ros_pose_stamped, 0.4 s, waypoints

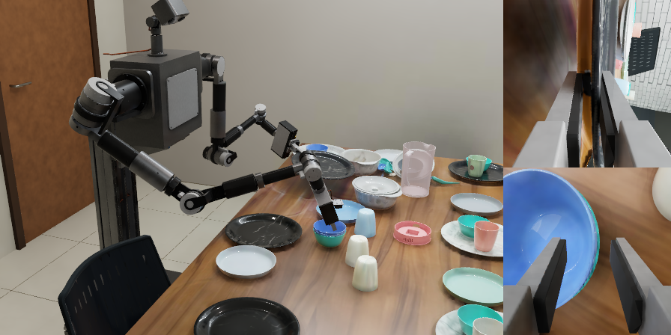R 637 -32 103, 22 40 -89, 46 -85 -26, 22. L 361 607 114, 83 -43 -35, 31 -16 94, 7. Camera 946 -1679 907, -32 88 -34, 94 34 0
right_pose: {position: {x: 0.6369, y: -0.0318, z: 0.1030}, orientation: {x: -0.948, y: -0.216, z: -0.157, w: 0.173}}
right_gripper: {position: 0.0224}
left_pose: {position: {x: 0.3605, y: 0.6070, z: 0.1144}, orientation: {x: 0.703, y: 0.427, z: 0.297, w: 0.486}}
left_gripper: {position: 0.0067}

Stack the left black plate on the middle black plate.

right_pose: {position: {x: 0.6367, y: -0.0318, z: 0.1094}, orientation: {x: -0.948, y: -0.212, z: -0.158, w: 0.175}}
right_gripper: {position: 0.0222}
left_pose: {position: {x: 0.3605, y: 0.6062, z: 0.1275}, orientation: {x: 0.701, y: 0.426, z: 0.299, w: 0.488}}
left_gripper: {position: 0.0005}
